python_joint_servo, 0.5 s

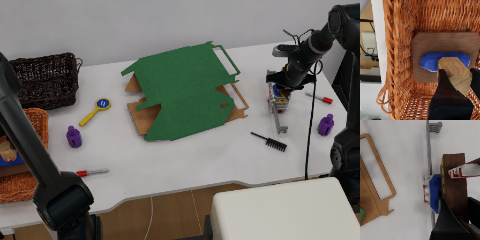R joints -1 115 -51 -30 7 39, 386 -329 107, 37 -7 -93, -19 -98 0, 26. L joints 34 123 -74 -4 43 30, 322 511 100, 0 0 -100, 7 -100 0, 34. Camera -399 157 989, 63 -12 -77, -19 -98 0
right.servo_j([-0.018, 2.004, -0.892, -0.527, 0.125, 0.680])
right.gripper.move(0.026)
left.servo_j([0.586, 2.150, -1.290, -0.075, 0.748, 0.518])
left.gripper.move(0.034)

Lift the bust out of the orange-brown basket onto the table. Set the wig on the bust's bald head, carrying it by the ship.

right.servo_j([0.048, 1.764, -0.898, -0.204, 0.345, 0.352])
right.gripper.move(0.000)
left.servo_j([0.583, 1.870, -1.200, -0.068, 0.836, 0.475])
left.gripper.move(0.000)
